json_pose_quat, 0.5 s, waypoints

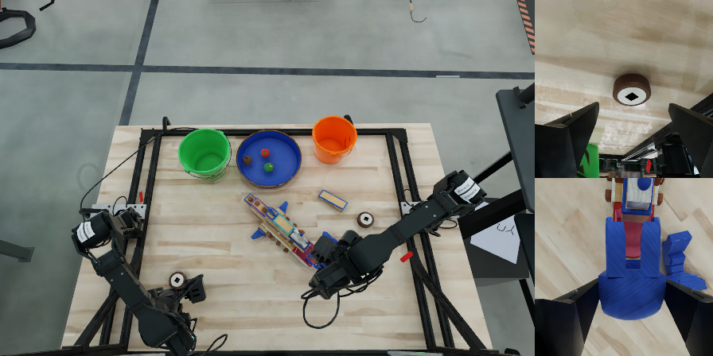R -137 -153 112, 17 19 -97, 77 -64 0, 60. L -184 293 57, 48 12 -87, -24 97 0, 72. Camera -297 9 1021, 43 1 -90, -1 -100 -2
{"right": {"position": [-0.137, -0.153, 0.112], "rotation": [0.054, -0.899, -0.419, -0.118], "gripper": 0.060}, "left": {"position": [-0.184, 0.293, 0.057], "rotation": [0.252, -0.118, 0.960, 0.033], "gripper": 0.072}}

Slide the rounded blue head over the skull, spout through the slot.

{"right": {"position": [-0.134, -0.151, 0.108], "rotation": [0.049, -0.913, -0.387, -0.119], "gripper": 0.044}}
